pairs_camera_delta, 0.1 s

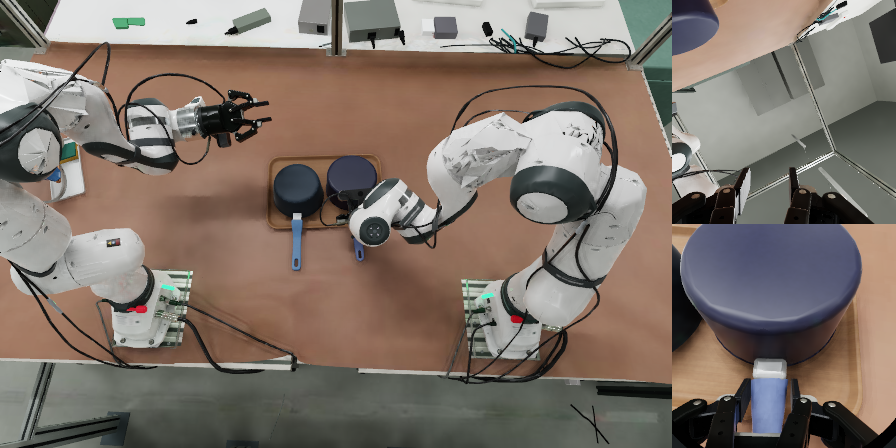R 64 -26 1214, -6 -14 99, 99 -10 5, 42. L -187 -300 1019, 99 -16 -2, -16 -99 -4, 40. Camera 1153, 1 -38 -93

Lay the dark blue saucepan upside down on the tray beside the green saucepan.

R: position x=+1 y=+1 z=+0 rotation rx=-0.2 ry=-0.1 rz=+0.0 grip=+18
